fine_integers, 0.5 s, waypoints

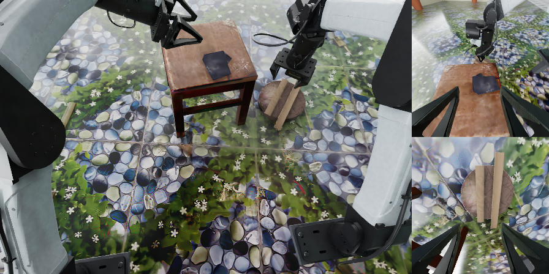R 458 -307 150, 7 -6 -100, -62 -79 0, 69. L 473 -18 359, 4 -86 -50, -100 -5 0, 70. Camera 67 18 677, 40 -7 -92, -14 -99 2
45775,-30679,15012,29370,-10097,1303,6931,47307,-1766,35898,16287,-15517,9390,6969

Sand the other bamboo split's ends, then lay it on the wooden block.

45501,-30643,14548,29322,-10175,1016,6990,47448,-1804,35161,16339,-15427,9120,7037
